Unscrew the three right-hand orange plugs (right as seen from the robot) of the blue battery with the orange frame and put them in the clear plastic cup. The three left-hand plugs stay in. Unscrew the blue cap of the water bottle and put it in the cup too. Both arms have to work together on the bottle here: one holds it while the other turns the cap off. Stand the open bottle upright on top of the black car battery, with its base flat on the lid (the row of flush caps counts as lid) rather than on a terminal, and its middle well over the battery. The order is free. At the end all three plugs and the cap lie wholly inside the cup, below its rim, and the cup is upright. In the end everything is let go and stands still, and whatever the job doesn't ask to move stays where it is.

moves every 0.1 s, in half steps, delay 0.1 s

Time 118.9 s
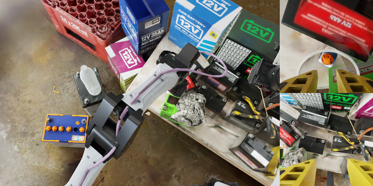C569 R584644317514592538593501463038 L532702334514597518578501437023

L497502497
L497478497
L497454497
L478418493498500500517
L463384490500500500517
L436394482498500500510
L420398482
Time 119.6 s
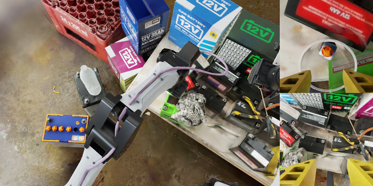C569 R584644317514592538593501463038 L528696331510598514578501437039

L405418481501502498500
L427444484
L435460484501504498500
L434464481501506498500
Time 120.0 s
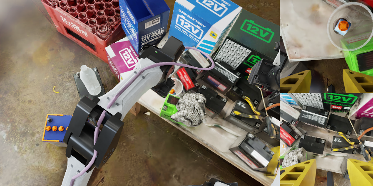C569 R584644317514592538593501463038 L514691328508599513579502439039

L423462477501506496500
L440454491504504493500
L441460495506504492500
L442472491506506492500
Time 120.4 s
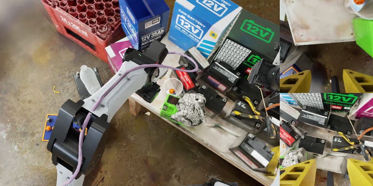C569 R584644317514592538593501463038 L502691324505599510579502439040

L431484479504508493500
L446478488504506493500
L450484495506506492500
L452492497508506492500
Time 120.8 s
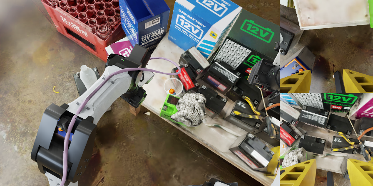C569 R584644317514592538593501463038 L491693320504600507579501439040

L440506487504506493500
L451498493506504492500
L454500498508506492500
L457506500508508492500
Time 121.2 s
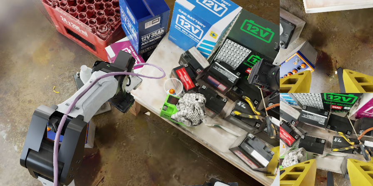C569 R584644317514592538593501463038 L481699316503600504579501439040

L450516495506508492500
L459506499506506492500
L459508501508506492500
L459512501509506494500
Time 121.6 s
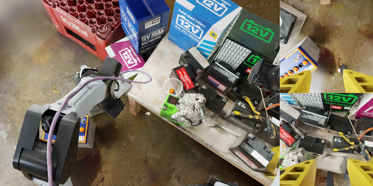C569 R584644317514592538593501463038 L472706313502600502579500438040

L448522496509506494500
L459512499509504494500
L457514502509506494500
L454518507509506494500
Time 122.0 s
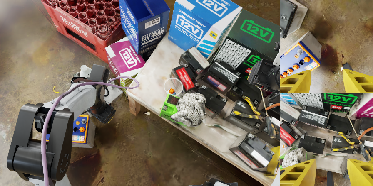C569 R584644317514592538593501463038 L464712310502600502579500439040

L443530501505506497500
L457524500503506497500
L457532494501508498500
L453538491501508498500
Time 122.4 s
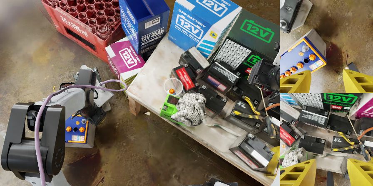C569 R584644317514592538593501463038 L456717309502600503579500439040

L439546485500506498500
L449536491
L452536495502506500500
L450538497504508499500
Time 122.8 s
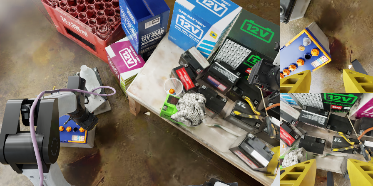C569 R584644317514592538593501463038 L447725306502600501579499439040

L442546491502508500500
L442550489500506500500
L455546494500508502500
L467540501502508501500
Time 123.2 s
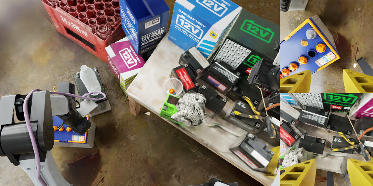C569 R584644317514592538593501463038 L438734303501600499579498439040

L478528503502508501500
L484522504
L489520507
L493520506
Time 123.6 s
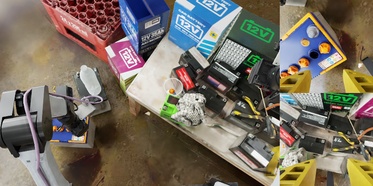C569 R584644317514592538593501463038 L436739303500600499578500437040

L495518503
L493514506
L494506508
L494508508500500500500
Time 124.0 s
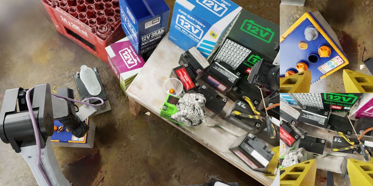C569 R584644317514592538593501463038 L436742302500600499577499437040

L496510507
L496510507
L496504509
L496498511
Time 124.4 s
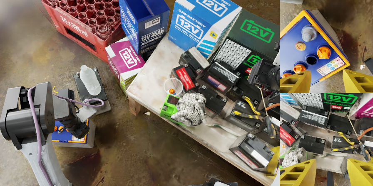C569 R584644317514592538593501463038 L436744302499600498577499437040

L497494513
L496494511
L496494511
L498494511
L496494511
L496494509
L496494509
L498494511
L498494509
L498494509
L498494509
L498494509
L498494509
L498494509
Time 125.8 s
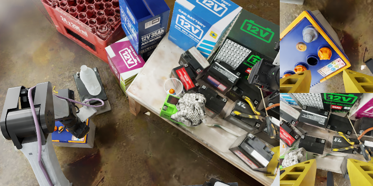C569 R584644317514592538593501463038 L435744303499600498577500437040

L497496505
hold
hold
hold
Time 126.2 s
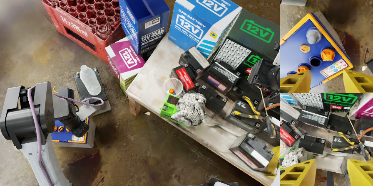C569 R584644317514592538593501463038 L435744303499600499578500437040

hold
hold
L502498500
L504498499
L504498501
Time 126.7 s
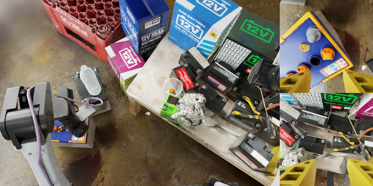C569 R584644317514592538593501463038 L435744303499600499577500437040

L504498501
hold
L504512501
L505524503
L505526503
L505530503
L505526505
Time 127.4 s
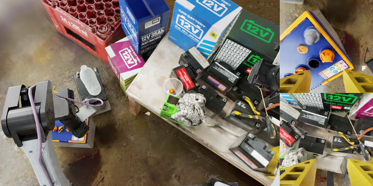C569 R584644317514592538593501463038 L435747302499600497577499437040

L504524509
L504522507
L504522507
L506524507
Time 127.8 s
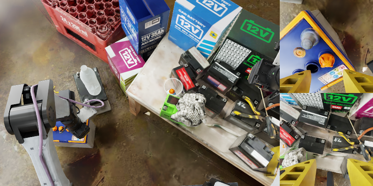C569 R584644317514592538593501463038 L435750303499600497577499437040

L506520507
L505518505
L503516505
L505514505
